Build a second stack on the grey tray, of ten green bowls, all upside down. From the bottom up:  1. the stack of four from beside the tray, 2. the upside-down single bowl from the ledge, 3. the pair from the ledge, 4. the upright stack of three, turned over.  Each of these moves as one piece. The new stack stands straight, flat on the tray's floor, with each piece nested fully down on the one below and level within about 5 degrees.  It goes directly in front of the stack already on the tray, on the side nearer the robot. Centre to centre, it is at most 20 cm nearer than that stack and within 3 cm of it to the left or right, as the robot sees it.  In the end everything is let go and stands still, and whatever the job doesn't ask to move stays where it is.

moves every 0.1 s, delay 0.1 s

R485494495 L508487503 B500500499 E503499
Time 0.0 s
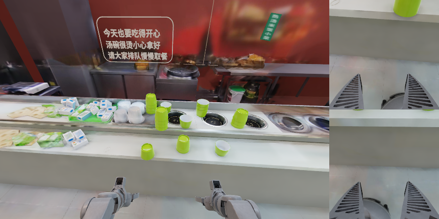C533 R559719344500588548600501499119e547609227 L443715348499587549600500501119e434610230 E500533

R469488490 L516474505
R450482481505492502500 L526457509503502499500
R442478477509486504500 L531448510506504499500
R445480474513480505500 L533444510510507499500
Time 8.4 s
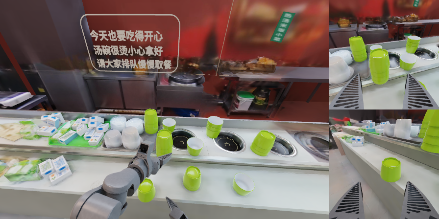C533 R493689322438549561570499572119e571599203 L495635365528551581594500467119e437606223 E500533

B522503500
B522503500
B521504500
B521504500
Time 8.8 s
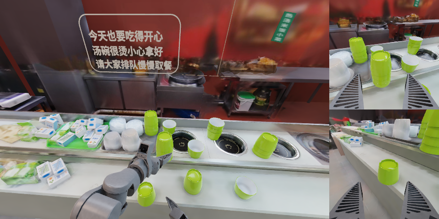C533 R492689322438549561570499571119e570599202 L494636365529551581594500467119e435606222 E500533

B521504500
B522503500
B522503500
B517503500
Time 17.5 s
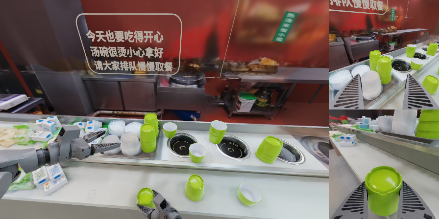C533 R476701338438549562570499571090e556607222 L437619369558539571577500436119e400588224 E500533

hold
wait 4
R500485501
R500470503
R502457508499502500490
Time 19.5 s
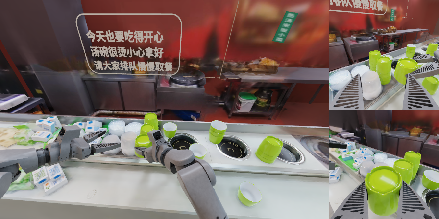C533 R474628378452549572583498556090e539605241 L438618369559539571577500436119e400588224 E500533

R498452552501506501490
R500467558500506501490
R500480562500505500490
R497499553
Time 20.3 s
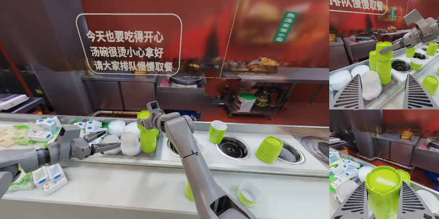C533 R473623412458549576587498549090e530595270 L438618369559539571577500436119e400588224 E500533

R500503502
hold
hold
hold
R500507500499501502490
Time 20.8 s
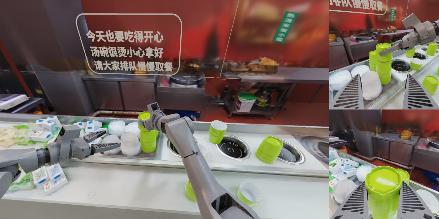C533 R473624413458549576587498549090e531596271 L438618369559539571577500436119e400588224 E500533

R501514501
R502521499
R501522498e512507499
R502523499e514507500
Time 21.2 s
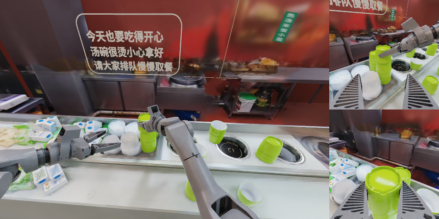C533 R472629413458548576587500549090e532597270 L438618369559539571577500436119e400588224 E500533

R503522500
R501517500
R499516498
R499515497
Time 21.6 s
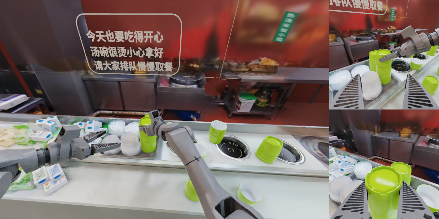C533 R473636414458548577587499548090e536598270 L438618369559539571577500436119e400588224 E500533

R499514497e510504500
R499509497499499500531e509504501
R502504500500499499531
R501501500500500500521
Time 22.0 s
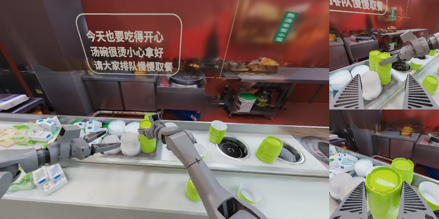C533 R472639413457549576587500549115e537599270 L438618369559539571577500436119e400588224 E500533

R502501500
R502501500
R502501500
R502501500
R502501500
R502502500
R501502499
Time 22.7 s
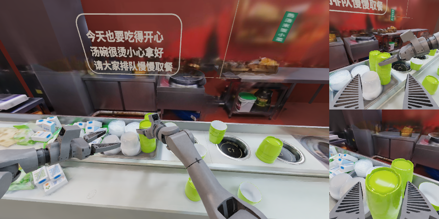C533 R473639413457549576587499549118e537599270 L438618369559539571577500436119e400588224 E500533

hold
hold
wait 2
R507495487
R514490475
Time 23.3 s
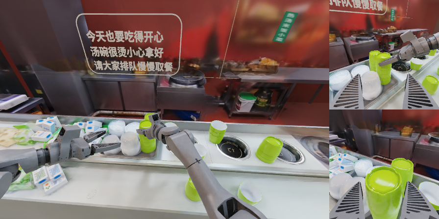C533 R474638412457549576587500549118e539601267 L438618369559539571577500436119e400588224 E500533

R523493457
R528498444
R531507437499502499500
R533513436499504499500
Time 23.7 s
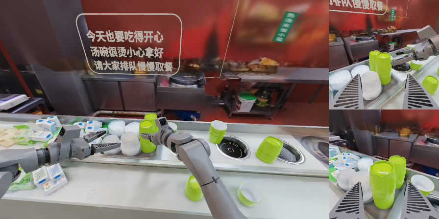C533 R486634393459548577588499547118e546606250 L438618369559539571577500436119e400588224 E500533

R534517436499505500500
R535519437499506500500
R538519440499506500500
R538520441499506500500
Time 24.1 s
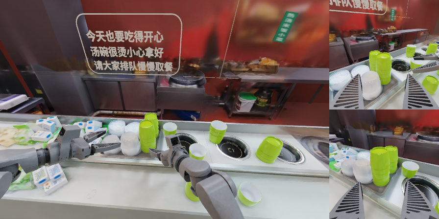C533 R500640369465548580592500540118e553606223 L438618369559539571577500436119e400588224 E500533

R540521443499507499500
R540522443499506500500
R541524444499506500500
R540526444499506500500
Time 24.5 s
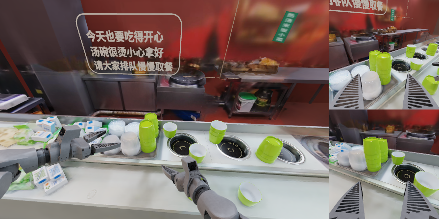C533 R519648348474548583595498531118e561597197 L438618369559539571577500436119e400588224 E500533

R540528447499506501500
R541531449499506501500
R542538458498506501500
R542544465498506501500
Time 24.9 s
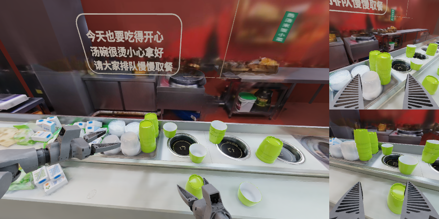C533 R537660330481549585597498522118e566585182 L438618369559539571577500436119e400588224 E500533

R535546484499504501500
R528547500500503501500
R516533516
R507522523
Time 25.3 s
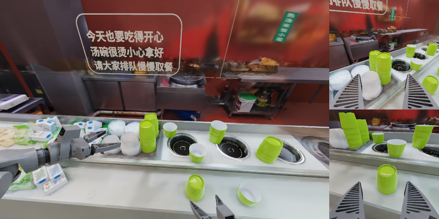C533 R549678327485550585598498518118e567586182 L438618369559539571577500436119e400588224 E500533

R502508517
R500499509
R499497504
R499498503
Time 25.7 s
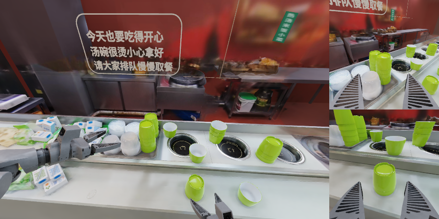C533 R550681330485550585598498518118e566589186 L438618369559539571577500436119e400588224 E500533

R499498503
R499498502
R499499501
hold
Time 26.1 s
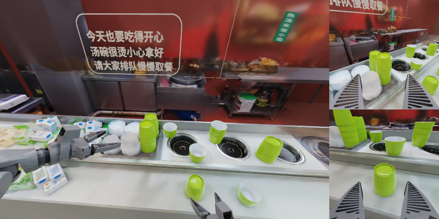C533 R550680331485549586598499518118e566591188 L438618369559539571577500436119e400588224 E500533

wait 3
R499505512
R498511523
R495516531
R493519535
R493519536
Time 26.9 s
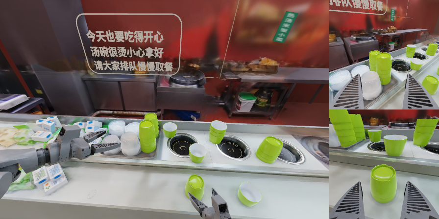C533 R548686342485549586598499517118e565597196 L438618369559539571577500436119e400588224 E500533

R493518534
R494513526
R496508519
R497504509500499500460
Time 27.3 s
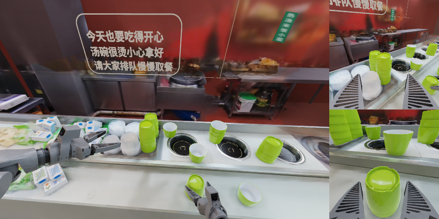C533 R547692352486549586599499517118e563602206 L438618369559539571577500436119e400588224 E500533

R497500503500499500460
R498500500500499500476
R499500500500499500485
R499500500500499500485
